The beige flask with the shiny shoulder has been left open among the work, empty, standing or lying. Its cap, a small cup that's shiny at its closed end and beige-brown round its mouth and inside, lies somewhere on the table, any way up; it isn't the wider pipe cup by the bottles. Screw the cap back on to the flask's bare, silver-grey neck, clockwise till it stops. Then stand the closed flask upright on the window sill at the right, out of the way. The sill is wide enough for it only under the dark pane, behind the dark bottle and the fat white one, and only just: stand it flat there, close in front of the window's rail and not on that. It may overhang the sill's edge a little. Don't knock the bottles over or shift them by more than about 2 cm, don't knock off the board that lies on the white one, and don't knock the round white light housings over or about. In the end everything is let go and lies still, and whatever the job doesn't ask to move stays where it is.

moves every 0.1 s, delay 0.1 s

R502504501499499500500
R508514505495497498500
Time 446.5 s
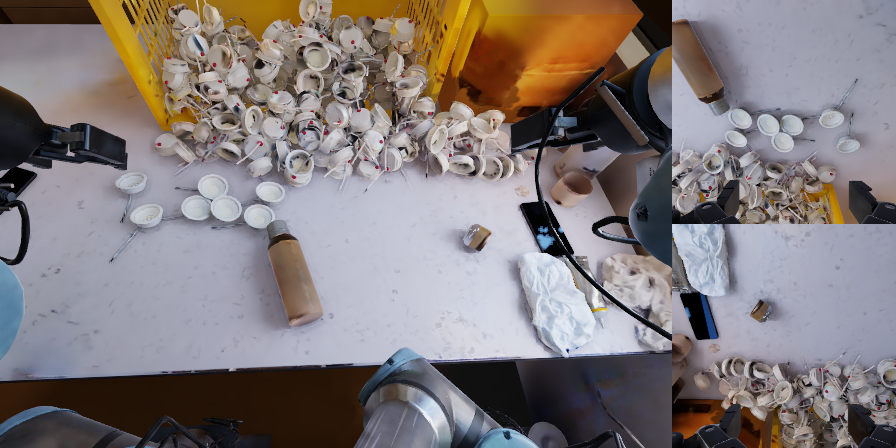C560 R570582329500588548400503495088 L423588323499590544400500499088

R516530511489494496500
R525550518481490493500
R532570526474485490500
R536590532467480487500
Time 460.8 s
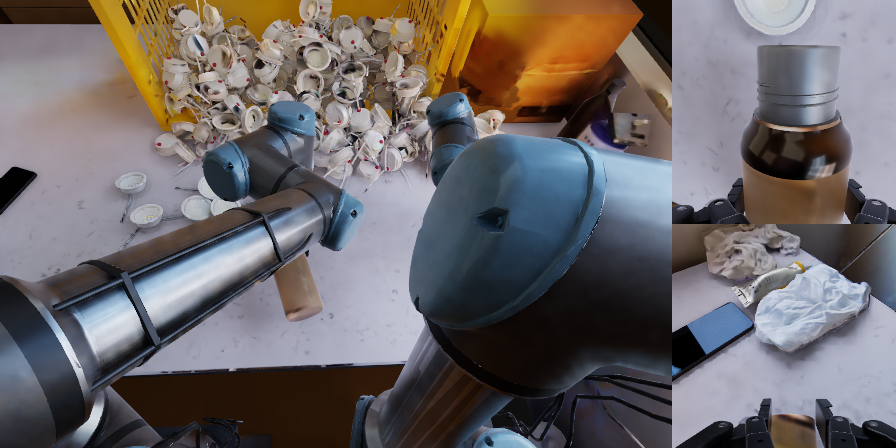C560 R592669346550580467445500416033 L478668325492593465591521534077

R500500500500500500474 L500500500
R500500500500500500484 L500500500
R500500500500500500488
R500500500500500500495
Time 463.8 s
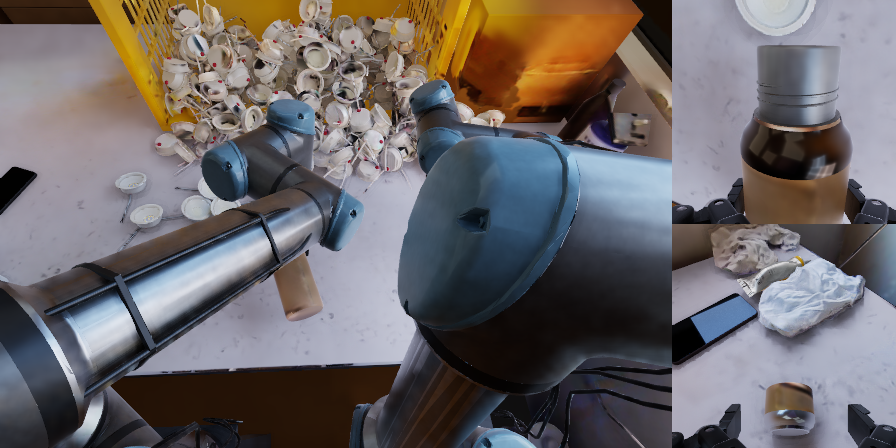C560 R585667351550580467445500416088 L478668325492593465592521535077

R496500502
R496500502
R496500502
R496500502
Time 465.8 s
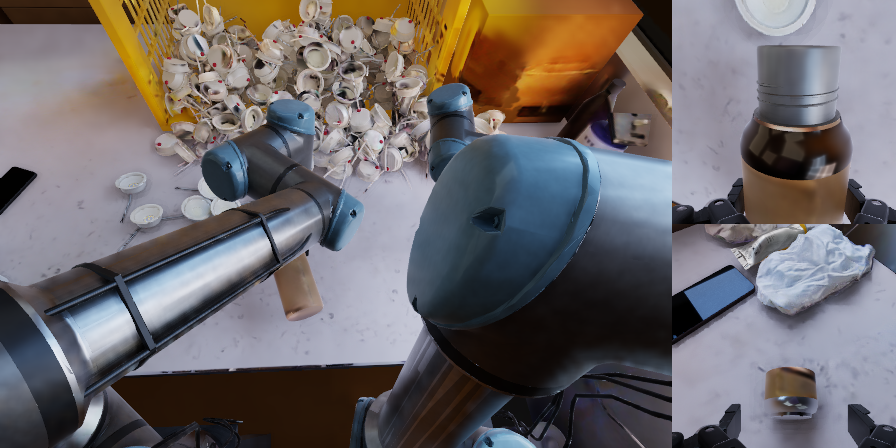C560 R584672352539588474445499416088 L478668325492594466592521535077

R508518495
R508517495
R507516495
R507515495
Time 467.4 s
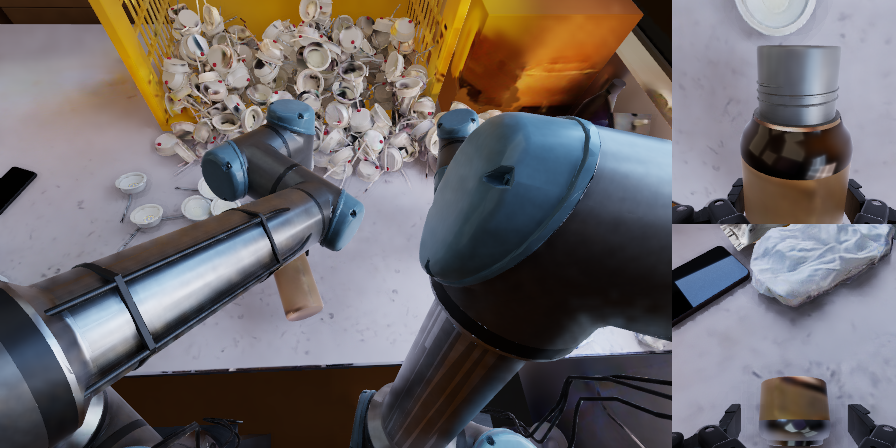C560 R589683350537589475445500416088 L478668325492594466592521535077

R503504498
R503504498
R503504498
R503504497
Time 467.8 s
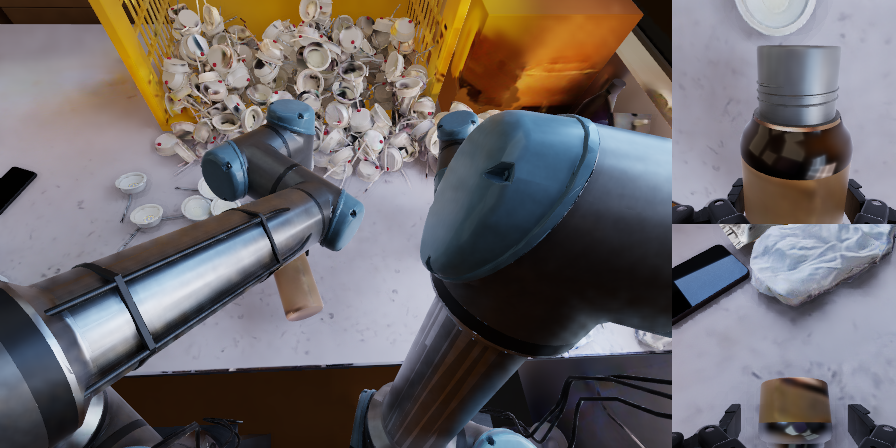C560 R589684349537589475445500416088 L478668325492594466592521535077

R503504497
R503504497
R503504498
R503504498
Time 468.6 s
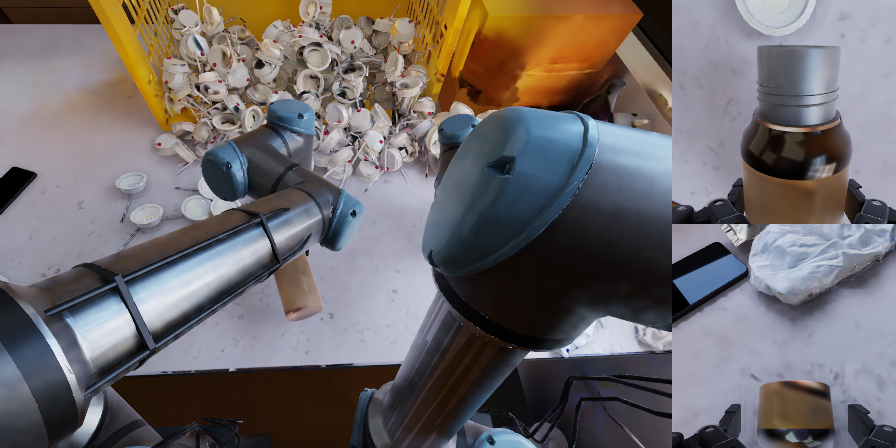C560 R590686349537589475445500416088 L478668325492594466592521535077

hold
R501500499500500500460
R500500499500500500460
R500500499500500500460
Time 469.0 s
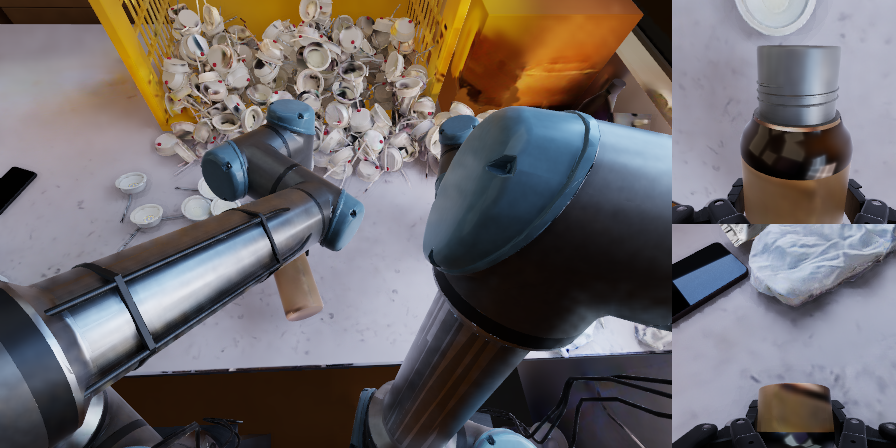C560 R590686349537589475445500416057 L478668325492594466592521535077

R500500499500500500460
R500500500500500500460
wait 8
R499495500
R499490500
R499478500
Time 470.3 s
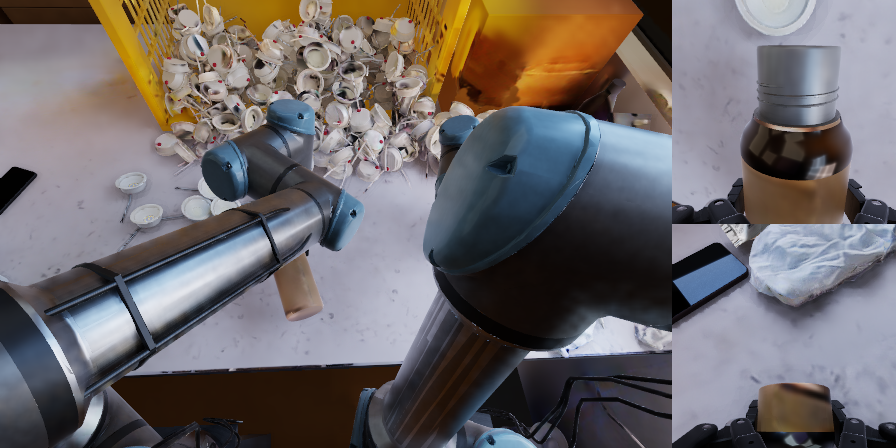C560 R590686348537589475445500416057 L478668325492593465592521535077

R500465501
R500456501
R500450501
R500455501
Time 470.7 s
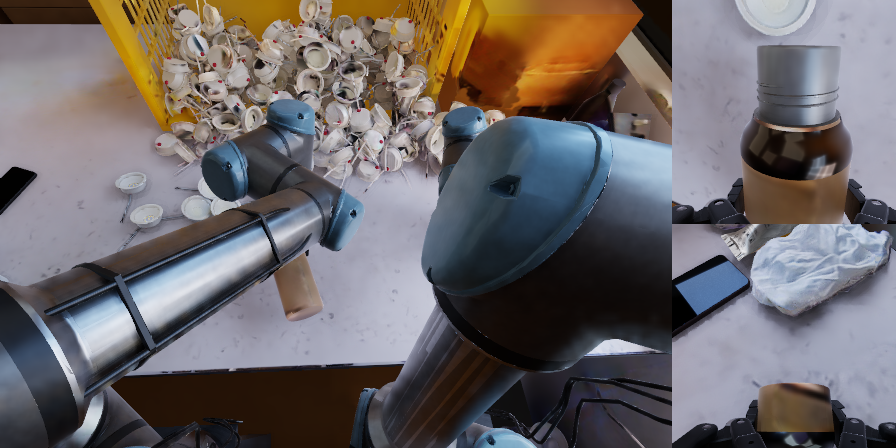C560 R590679348537589475445499416057 L478668325492593465592521535077

R500462501
R500474501
R500483501
R500490501
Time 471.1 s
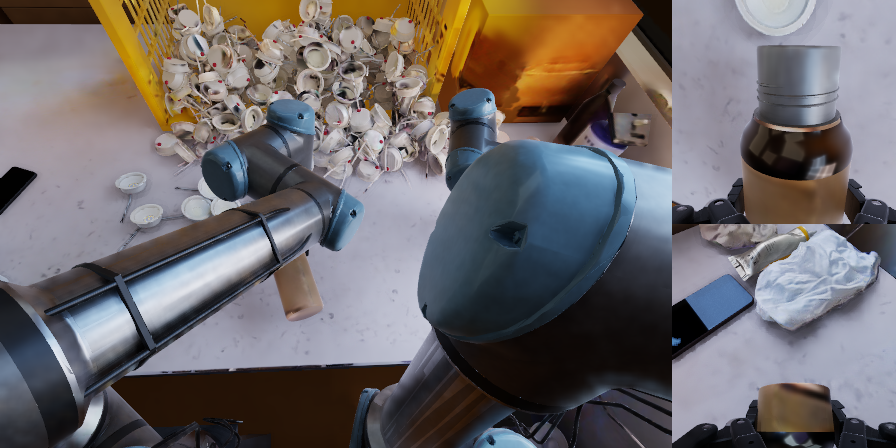C560 R590670348537589475445499416057 L478668325492593465592521535077

R500494501
R500496501
R500497501
R499498501
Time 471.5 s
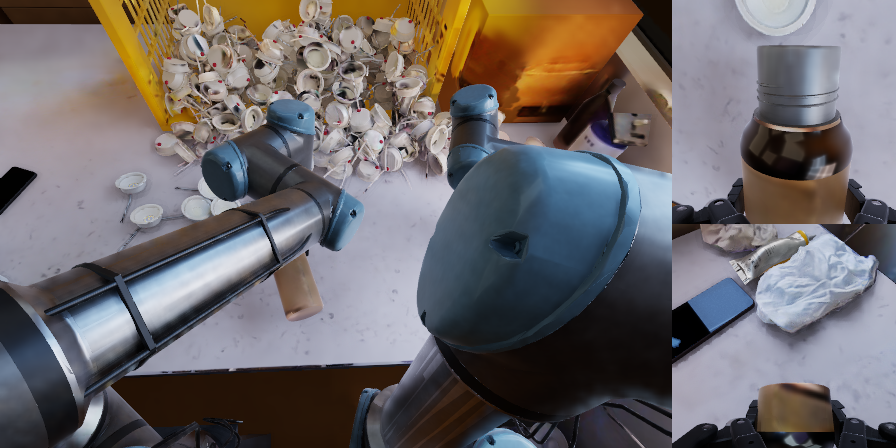C560 R590669348537589475445499416057 L478668325492593465592521535077

hold
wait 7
R501499502502503501490
R503495510510509502490
R507487522523519505490
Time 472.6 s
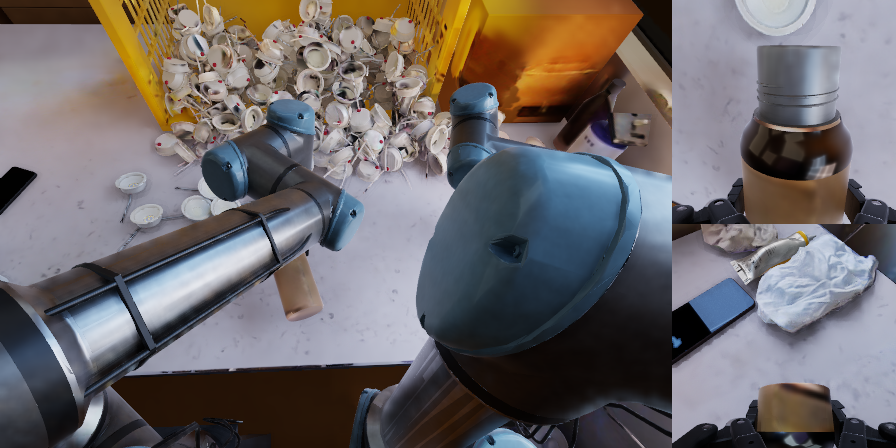C560 R590668349537590476445500417057 L478668325492593465592521535077

R512474537537530508490
R518458551550540512490
R524437563561547516490
R531413569568549519490
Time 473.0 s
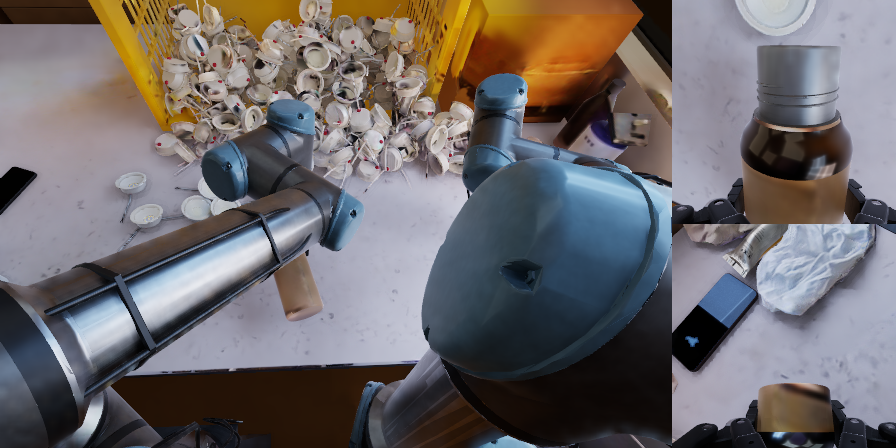C560 R592663357528596493428517433057 L478668325492593465592521535077

R535391569572548522490
R528408551556536517490
R528397543555531518490
R525391532552526518490
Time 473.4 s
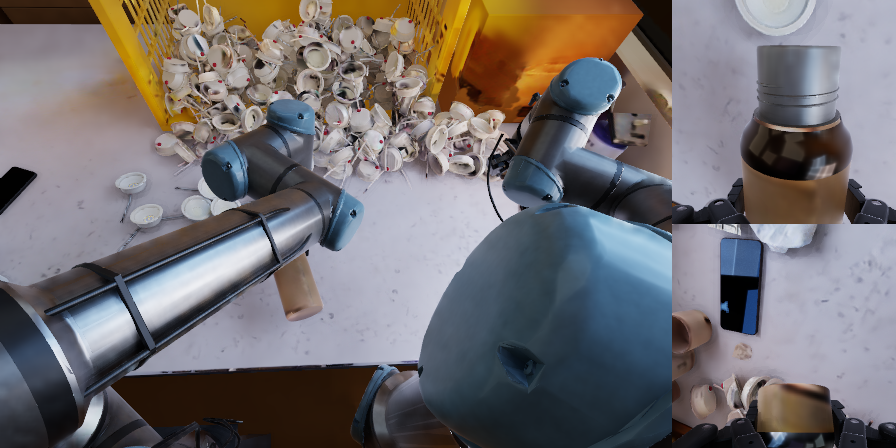C560 R600642373519591537406528480057 L478668325492593465592521535077

R522387524550522517490
R517393516545517515490
R512414508535512512490
R507442503523507508490
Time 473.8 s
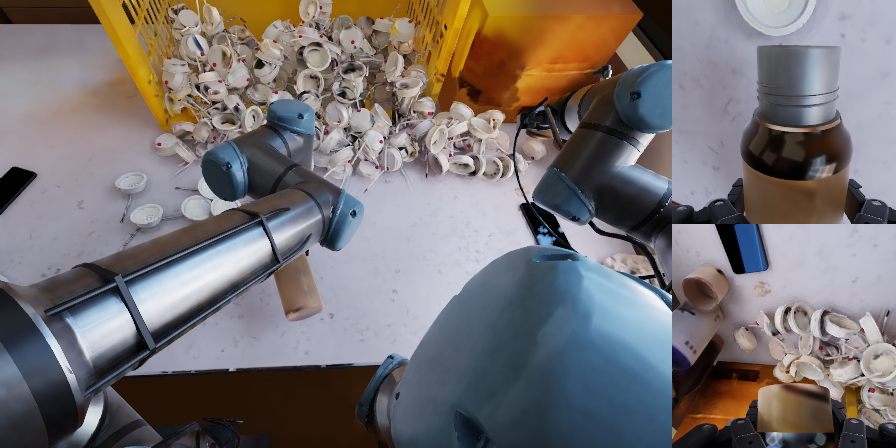C560 R605617380518571568402517508057 L478668325492593465592521535077

R504465501514504504490
R502482500507502502490
R501492500503501501490
R501496499
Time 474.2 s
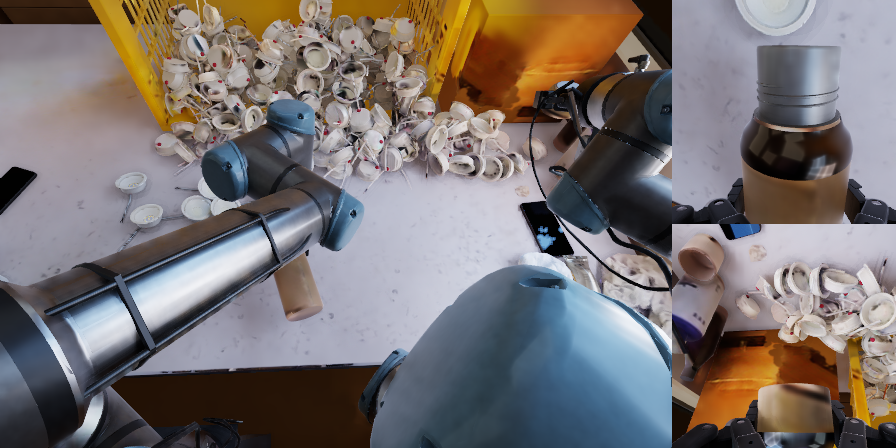C560 R606606380518561577402510515057 L478668325492593465592521535077

hold
hold
hold
hold
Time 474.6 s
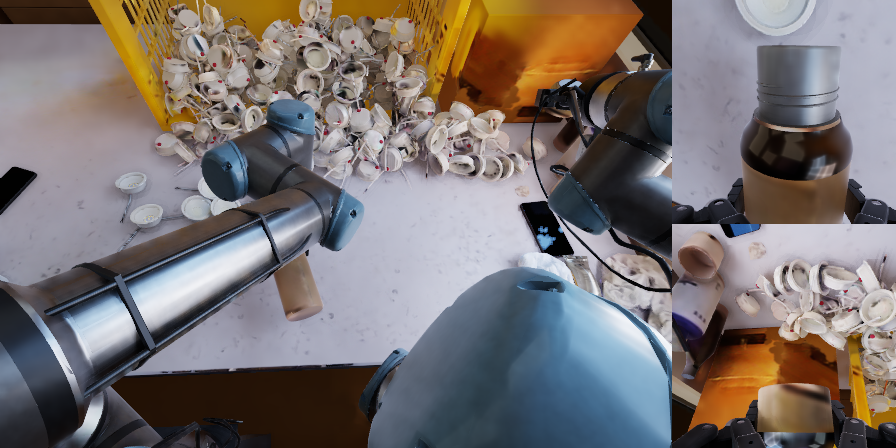C560 R606605380518561577402510515057 L478668325492593465592521535077

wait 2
L503500502
L512501509501502497490
L527502520503505492490
L546502533506508487490
L565502546509511481490
L584501558513515476490
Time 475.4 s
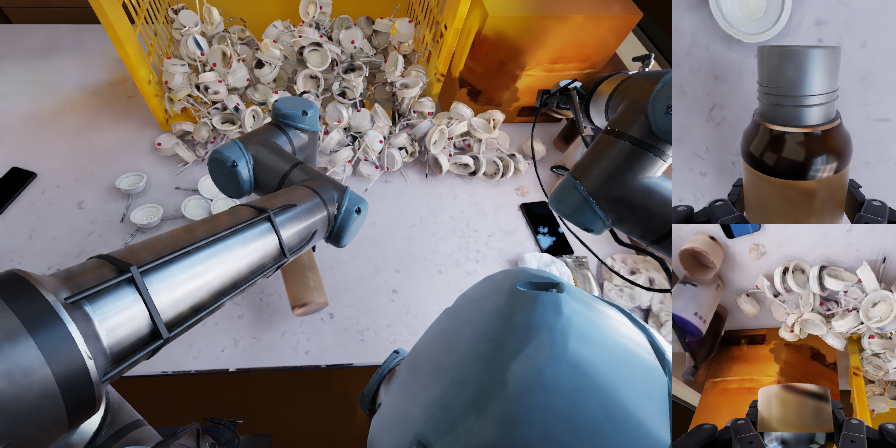C560 R606605380518561577402510515057 L483668329496595468594515532077

L601498568516519471490
L617494575519523467490
L594494560516519474490
L603490562518521472490
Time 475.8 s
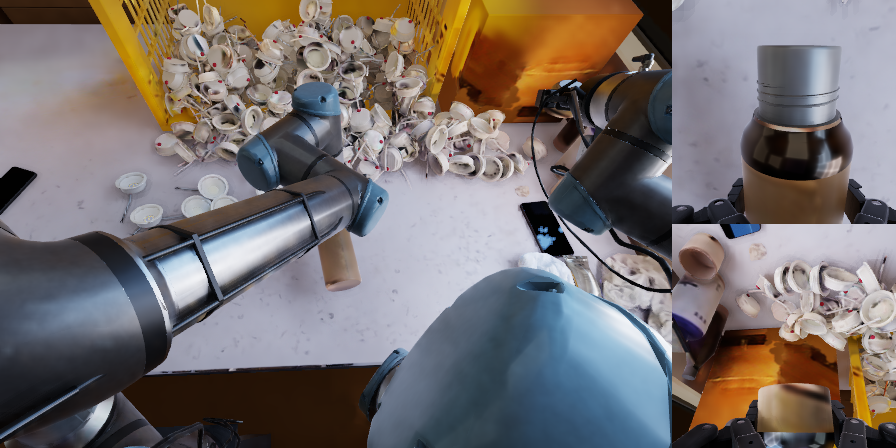C560 R606605380518561577402510515057 L505668344513597478598491519077

L612485562521524469490
L590486549518519475490
L603481552522523471490
L612475551525526469490
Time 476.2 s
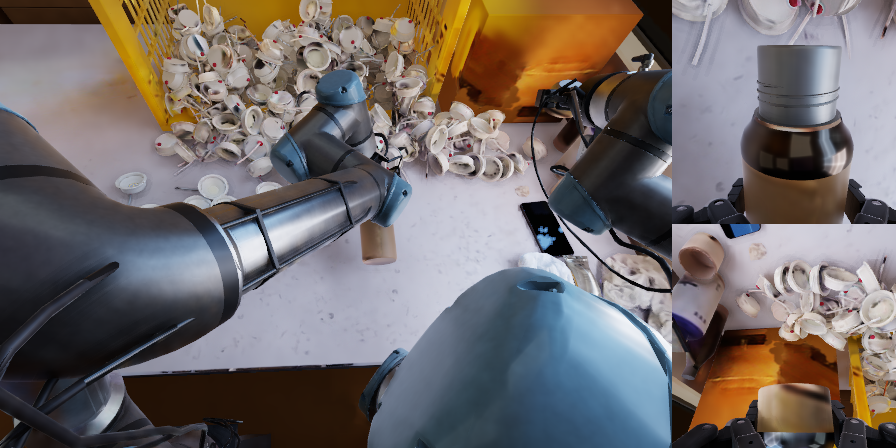C560 R606605380518561577402510515057 L529666358533594489594467498077

L626469552530531465490
L602473540525525472490
L605469535528527470490
L604466528531528469490
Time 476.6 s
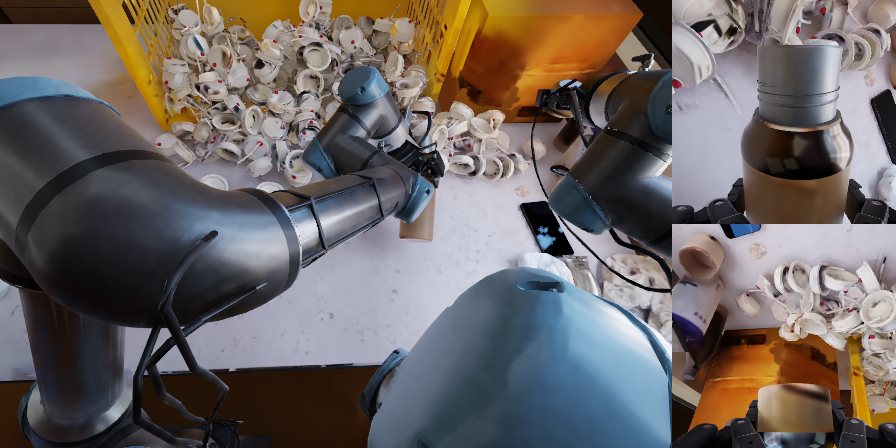C560 R606605380518561577402510515057 L556660370555584498580448470077

L608461523536531467490
L608458515539533465490
L602458506541532466490
L591461497541531467490
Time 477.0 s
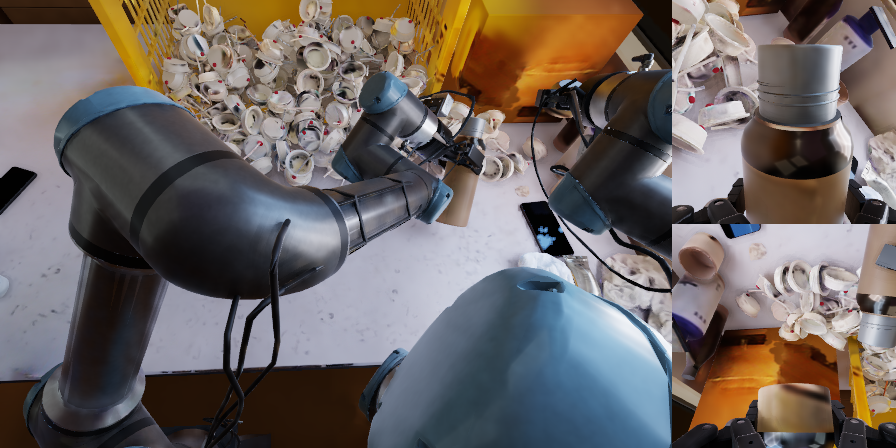C560 R606605380518561577402510515057 L581652376575566503553443438077

L579465489540528469490
L566469483538525472490
L553474480534522475490
L542480479529518479490
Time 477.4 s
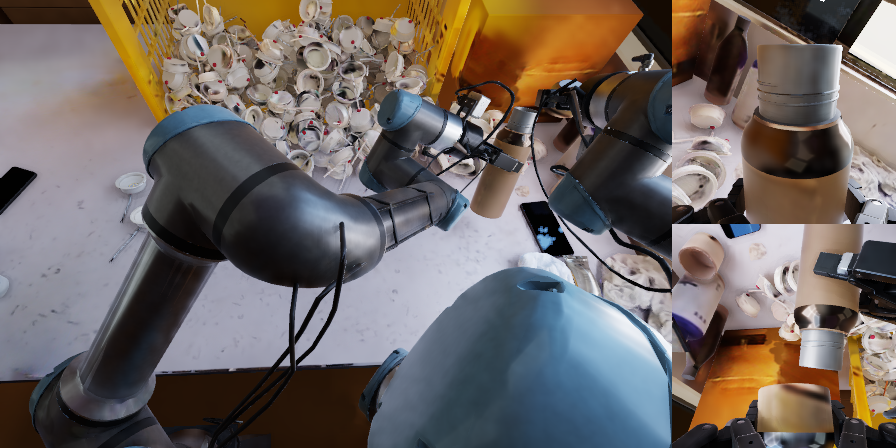C560 R606605380518561577402510515057 L600644376589546502525455414077

L531485481524515483490
L521489485517511487490
L513493490511507492490
L508495494507504495490
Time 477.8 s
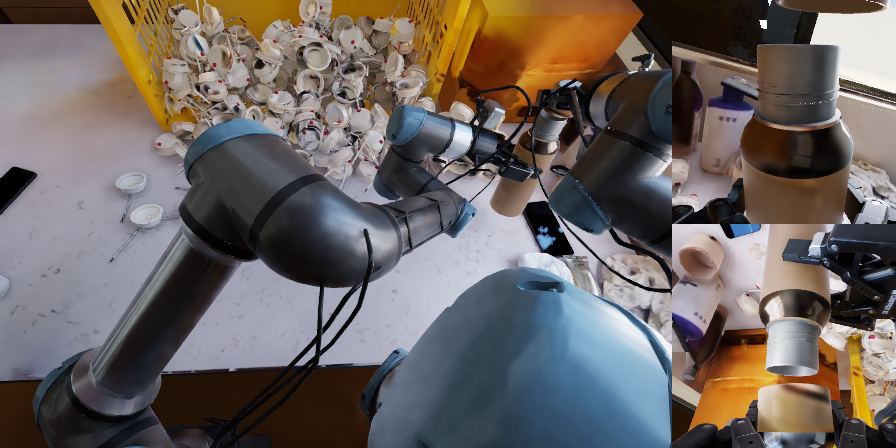C560 R606605380518561577402510515057 L610640371595530497504476403077

L504497497504502497490
L502498498
L501498499
L501498499
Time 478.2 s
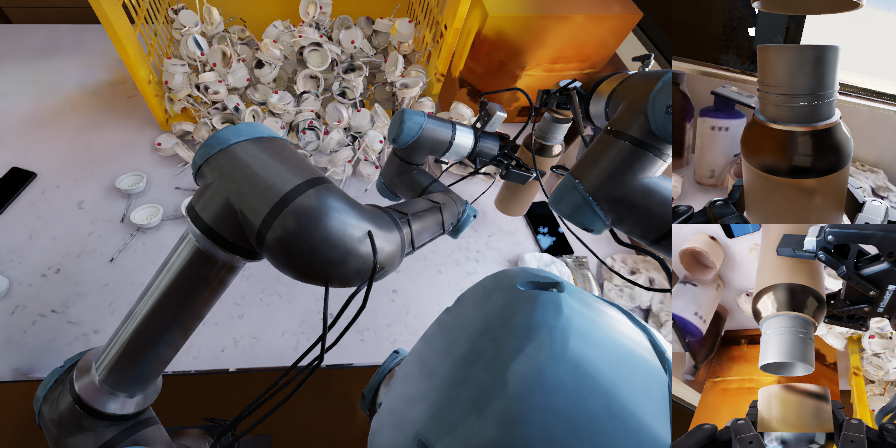C560 R606605380518561577402510515057 L611639370596527495501479402077

hold
hold
hold
hold
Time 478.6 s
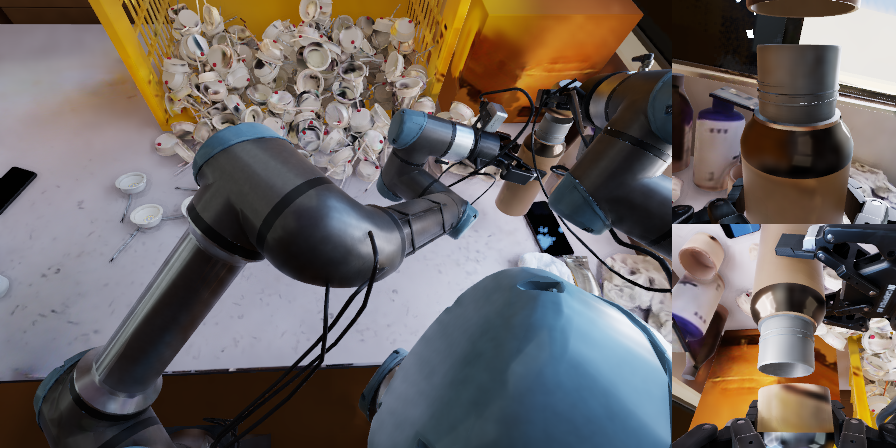C560 R606605380518561577402510515057 L611639369596526495501480402077

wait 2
R500501500
R501502500
R502503500
R502504500
R502504499
R502505499
R502504499
R503505499
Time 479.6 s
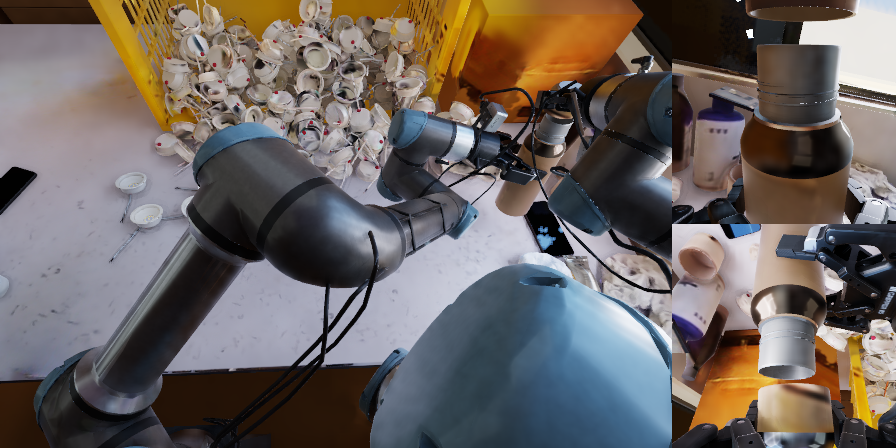C560 R607605380518561577402510515057 L611639369596526495501480402077

R503505499501500501490
R503505499
R503505499
R502504499
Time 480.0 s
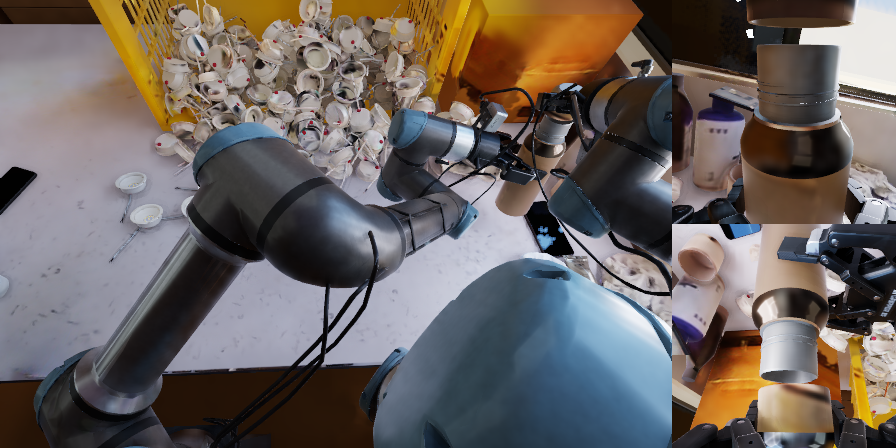C560 R607606380518560578402509515057 L611639369596526495501480402077

R502504500
R501504499
R501504499
R501505499
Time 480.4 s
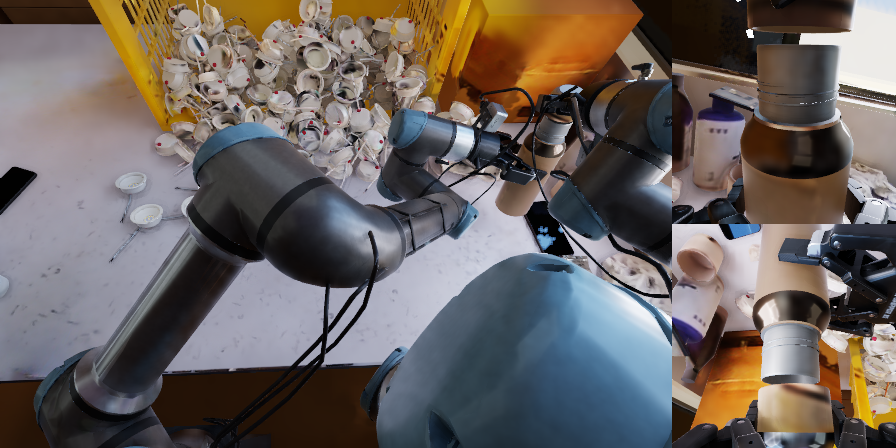C560 R608607380517560578402509515057 L611639369596526495501480402077

R501505499
R501505499
R501505499
R501505499
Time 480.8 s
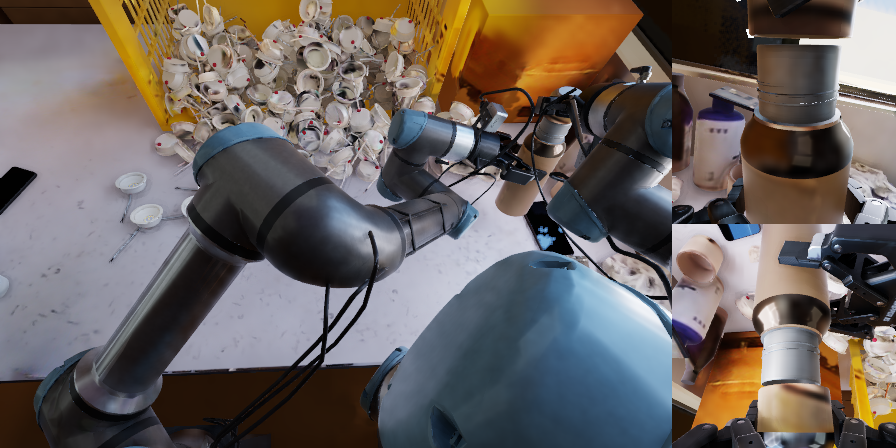C560 R608608380517560578402509515057 L611639369596526495501480402077

R501505499
R500506499
R500506499
R500507499
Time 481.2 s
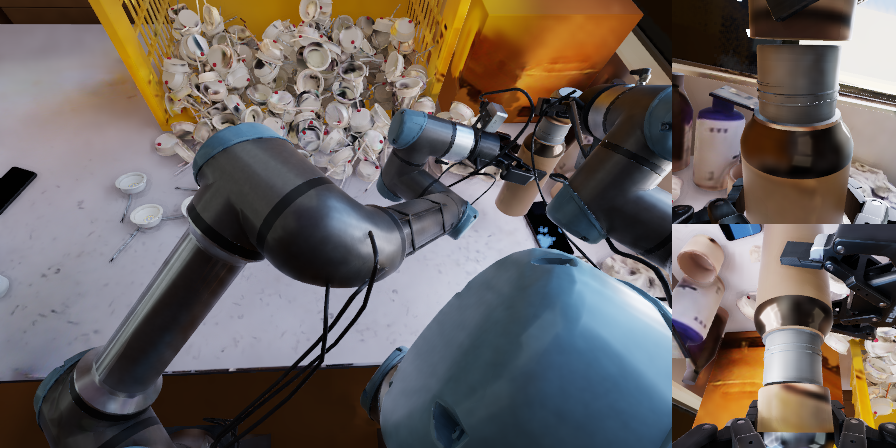C560 R608609379518560578402509515057 L611639369596526495501480402077

R500505499
R501505499
R501505499
R501505499
